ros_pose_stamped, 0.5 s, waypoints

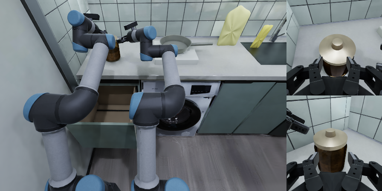R 853 132 1033, 57 72 -40, 78 -63 0, 60. L 842 266 1064, 75 -13 -64, -17 -99 0, 50. Camera -126 -66 1496, 68 4 -73, 4 -100 -2
right_pose: {position: {x: 0.8532, y: 0.1318, z: 1.0328}, orientation: {x: -0.753, y: -0.362, z: -0.496, w: 0.237}}
right_gripper: {position: 0.0600}
left_pose: {position: {x: 0.8419, y: 0.2663, z: 1.0636}, orientation: {x: 0.903, y: -0.079, z: 0.420, w: 0.034}}
left_gripper: {position: 0.0502}

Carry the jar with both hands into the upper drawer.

right_pose: {position: {x: 0.8532, y: 0.1318, z: 1.0329}, orientation: {x: -0.753, y: -0.362, z: -0.496, w: 0.237}}
right_gripper: {position: 0.0598}
left_pose: {position: {x: 0.8546, y: 0.2602, z: 1.0715}, orientation: {x: 0.899, y: -0.087, z: 0.428, w: 0.036}}
left_gripper: {position: 0.0503}
